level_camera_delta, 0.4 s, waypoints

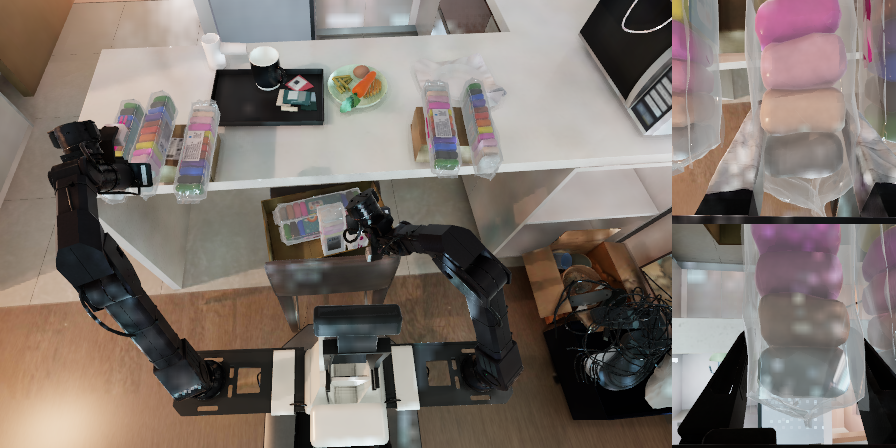R 81 852 496, -17 68 71, -97 0 -24, 56. L -447 697 506, -1 78 62, 100 -1 2, 43. Camera 844, 1 88 48, 100 -1 0

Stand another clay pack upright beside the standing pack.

R505470478500500500501 L519449481506519539457
